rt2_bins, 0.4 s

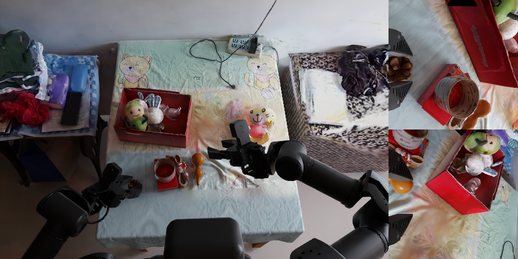R 466 -88 140, 48 45 -75, 48 -85 -21, 56. L 362 218 65, 45 -38 -81, -64 -77 1, 42. Camera -3 18 1280, 43 -2 -90, -4 -100 1

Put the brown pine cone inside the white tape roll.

0 128 128 128 128 128 128 123 139 97 184 127 128 126 172
